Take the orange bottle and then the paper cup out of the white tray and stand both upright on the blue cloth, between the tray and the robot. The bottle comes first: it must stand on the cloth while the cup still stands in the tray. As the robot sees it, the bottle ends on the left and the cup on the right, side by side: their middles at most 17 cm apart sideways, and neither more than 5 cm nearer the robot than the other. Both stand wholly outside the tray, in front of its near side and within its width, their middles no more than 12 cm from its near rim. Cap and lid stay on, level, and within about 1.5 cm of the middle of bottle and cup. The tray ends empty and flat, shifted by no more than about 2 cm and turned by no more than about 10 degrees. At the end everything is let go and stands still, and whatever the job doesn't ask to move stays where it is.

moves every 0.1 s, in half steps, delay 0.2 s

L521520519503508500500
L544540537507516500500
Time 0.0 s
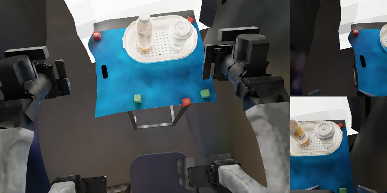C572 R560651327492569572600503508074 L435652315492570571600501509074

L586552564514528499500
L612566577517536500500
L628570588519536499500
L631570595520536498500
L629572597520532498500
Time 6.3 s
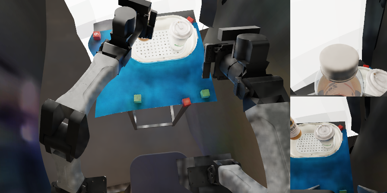C572 R560651331492563577600503508074 L505659375537531587592502460060

R442606604545488507500 L502434343513514493490
R444598607542490507500 L504418342519516492490
R453576596536492506500 L503452357522516489490
R461560583531494505500 L502496373520514490490
R473544559521496505500 L503584422508510497490
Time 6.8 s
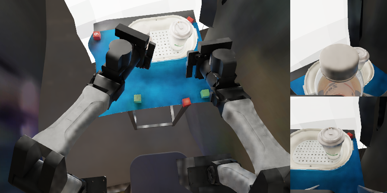C572 R550675346484548586599503517074 L505655344546529584588502452060

R481542538512498503500 L503648463497504502490
R491538514503498500500 L501650487494502505490
R493540497496498501500 L498636494494500505490
R493518500497498500500 L499592491497500502490
R493498507503498500500 L501554494502500499490
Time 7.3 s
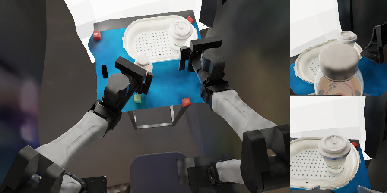C572 R547678355482538591598503518074 L504679333548533581586502448060

R492500506 L496554488495502504490
R492502506 L494554485490502507490
R494504505 L494530492492500506516
R492506503 L496506501497498502516
R494506502 L481524470486500508512
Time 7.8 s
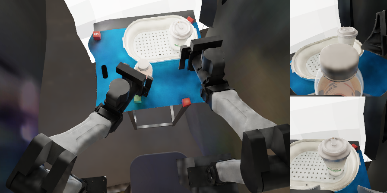C572 R547677355482536591598503518074 L505679334549527583586502448062

R494506502 L467542440476500515500
R494508502 L450532410467500519500
R494508502 L439524391459500525500
R494508502 L446488405464502521500
R494508502 L458466424471502518500
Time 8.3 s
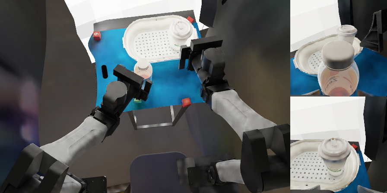C572 R547677356482536591598503518074 L501676327548532581586502448074

R494508502 L469474443476500515500
R494508502 L477478458481500511500
R494508502 L482500468483500510500
R494508502 L487516475484500509500
R496508501 L492530486486500508500
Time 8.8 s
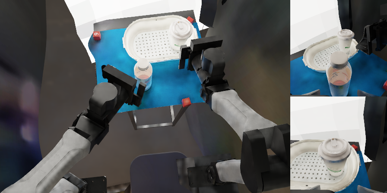C572 R547676356482536592598503518074 L496663320548536580586502448074

R498510501 L494532495490500507500
R500510500 L494530495490500507500
R500510500 L494530495490500507500
R502508499 L494530495490500507500
R500508500 L495530494490500507500
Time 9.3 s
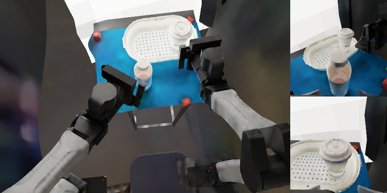C572 R546677356481536591598503519074 L496663320548537580586502448074

R500508500 L495530494489500505500
R500508500 L494530495489500505500
R500508500 L494530495490500507500
R502508499 L495530494490500507500
R502506499 L495528494490500507500
R502504499 L494530495490498507500
L494530495490498507500
R502504499 L494530495490500507500
R502504499 L494530495490500507500
R502504499 L495530494490500507500
L495530494489500505500
L494528495489500505500
L494530495490500507500
R490500524507500503500 L495530494490500507500
R480498551515498504500 L495530494490500507500
R473508572518498504500 L494530495490500507500
R469512579521498505500 L494530495490500507500
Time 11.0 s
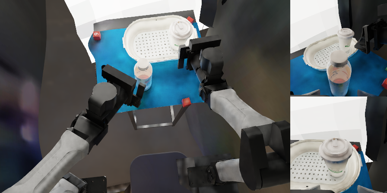C572 R545679359481535592598503519074 L496663320548537580586502448074

R472512577518498504500 L494530495490500507500
R477510574518498504500 L494528495489500505500
R484504563515500504500 L494530495489498505500
R487502554514500505500 L495528494490500507500
R491502539510500503500 L497528492490500507500
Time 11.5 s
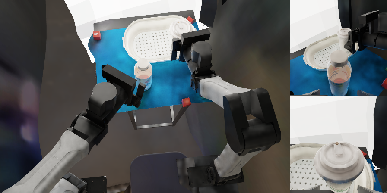C572 R541686373479529593598503521074 L496663320548537580586502448074

R491502529507500503500 L495528494490500507500
R495500516504500502495 L495528494489500505500
R496496508503500500495 L494528495489500505500
R498498501501500502490 L495528494490500507500
R500500500500500500490 L495528494490500507500
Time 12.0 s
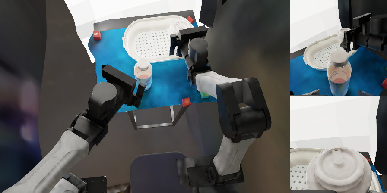C572 R540688378479526594598503521069 L496663320548537580586502448074

R500504497497500500490 L495528494490500507500
R500508497496500501490 L494528495489500505500
R501474487492500499495 L495528494489500505500
R502440479489500498495 L495528494490500507500
R504398475489500498495 L497528492490500507500
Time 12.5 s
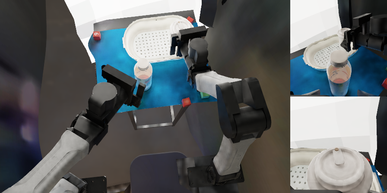C572 R540688378479526594598503521066 L496663320548537580586502448074

R504358472494500499505 L495528494490500507500
R503352480503500500500 L494528495489500505500
R503372480504500502500 L494528495489500505500
R502434479498500501500 L495528494489500505500
R502480479492500499500 L497528492490500507500
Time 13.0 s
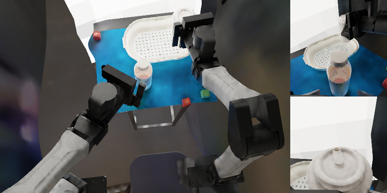C572 R540664377479522595598503521066 L496663320548537580586502448074

R502518486489500498500 L497528492490500507500
R501532494490500500500 L495528494490500507500
R500526497493500500500 L494528495490500507500
R500526497493500500500 L494528495489500505500
R502520496 L495528494489500505500
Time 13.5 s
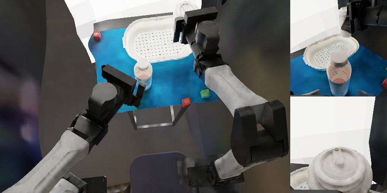C572 R540663377479523595598503521066 L496663320548537580586502448074

R501512494 L495528494490500507500
R501510494 L497528492490500507500
R501510494 L495528494490500507500
R501510494 L494528495489500505500
R501510494 L494528495489500505500
R502510496 L495528494489500505500
R501510494 L497528492490500507500
R502510496 L497528492490500507500
R502510496 L495528494490500507500
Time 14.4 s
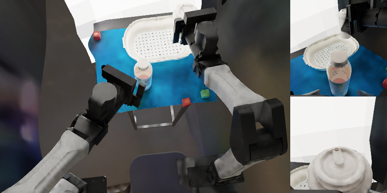C572 R540664377479524595598503521066 L496663320547537580586502448074

R502510496 L494528495490500507500
R501502460499498498500 L494528495489500505500
R497492424500496500500 L495528494489500505500
R490490377499492498500 L495528494490500507500
R482464352506488501500 L497528492490500507500
R477458339506484501500 L495528494490500507500
R481476331500484500500 L495528494489500505500
R482500355508484501500 L494528495489500505500
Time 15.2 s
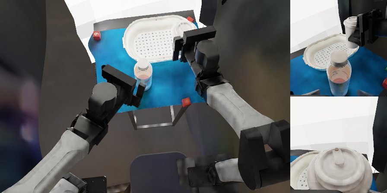C572 R537665355474526593596503526066 L496663320547537580586501448074

R481520378518484504500 L495528494489500505500
R487578428512490503500 L495528494490500507500
R493608470507494503500 L497528492490500507500
R498598497506498501500 L495528494490500507500
R500580500506500501500 L494528495490500507500
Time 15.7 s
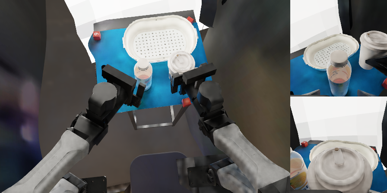C572 R534677332465526590593503535066 L496663320547537580586502448074

R501538502512500503500 L494528495489500505500
R500524500510500503500 L495528494489500505500
R503526490 L495528494490500507500
R505528486493500497500 L497528492490500507500
R504522492492500496514 L495528494490500507500
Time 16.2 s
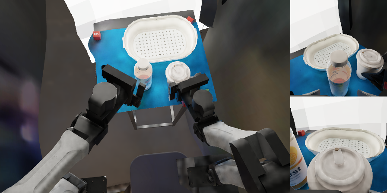C572 R534689333465524591593503535066 L496663320547537580586501448074

R502516499492500496508 L495528494489500505500
R515528462480500492506 L494528495489500505500
R528538426469500488500 L495528494489500505500
R532512415468500486500 L495528494490500507500
R532490418468500486500 L497528492490500507500
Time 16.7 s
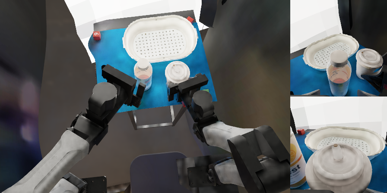C572 R535691330465528589594503535074 L496663320547537580586502448074

R530480422466498487500 L495528494490500507500
R530480419465498486500 L494528495490500507500
R522472435473498490500 L494528495489500505500
R513468443480496492500 L495528494489500505500
R509484464484496495500 L495528494490500507500
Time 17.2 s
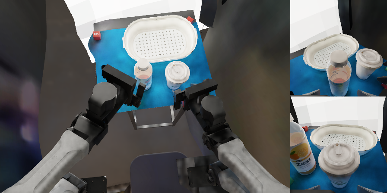C572 R539678319466535587594503535074 L496663320547537580586502448074

R504492478490496497500 L497528492490500507500
R503508493493498497500 L495528494490500507500
R504512502495500496500 L495528494489500505500
R502510503 L494528495489500505500
R500504503 L495528494489500505500
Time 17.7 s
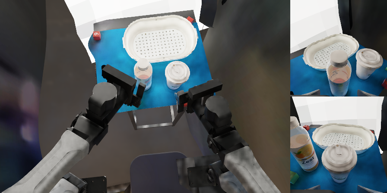C572 R540677316467539586594503535074 L496663320547537580586501448074

R500492503 L495528494490500507500
R500490503 L497528492490500507500
R502490503 L495528494490500507500
R502490503 L494528495490500507500
R502490503 L494528495489500505500
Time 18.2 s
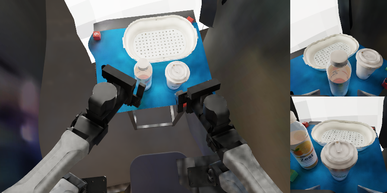C572 R540678316467541585594503535074 L496663320547537580586502448074

R500490503 L495528494489500505500
R500490503 L495528494490500507500
R500490503 L497528492490500507500
R501490502 L495528494490500507500
R502490503 L495528494491500504500
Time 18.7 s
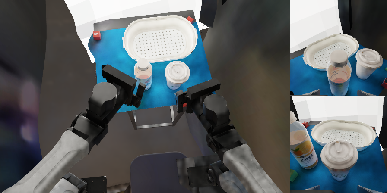C572 R540678316467541585594503535074 L496663320547537580586502448074

R501490502 L494528495489500505500
R500490503 L495528494489500505500
R500490503 L495526494490500507500
R500490503 L497528492490500507500
R500490503 L495528494490500507500
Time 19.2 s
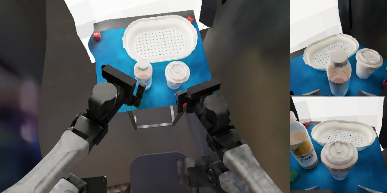C572 R540678316467541585594503535074 L496663320547537580586502448074

R501490502 L494528495490500507500
R501490502 L494528495489500505500
R500490503 L495528494489500505500
R500490503 L495528494492500506500
R500490503 L497528492490500507500
R500490503 L495528494490500507500
done
